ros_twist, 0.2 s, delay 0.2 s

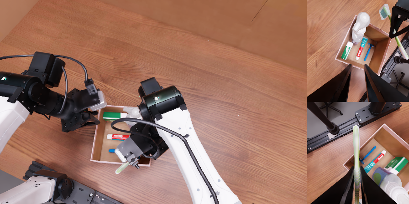R 198 56 150, -43 20 -88, 43 90 -1, 12. L 229 218 177, 17 -46 -87, -74 -64 19, 28. Camera 152 -3 760, 31 13 -94, 39 -92 0

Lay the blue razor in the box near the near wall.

right_twist: {linear: {x: -0.010, y: 0.006, z: -0.075}, angular: {x: 0.05, y: 0.02, z: -0.03}}
right_gripper: {position: 0.000}
left_twist: {linear: {x: 0.000, y: 0.000, z: 0.000}, angular: {x: 0.00, y: 0.00, z: 0.00}}
left_gripper: {position: 0.029}
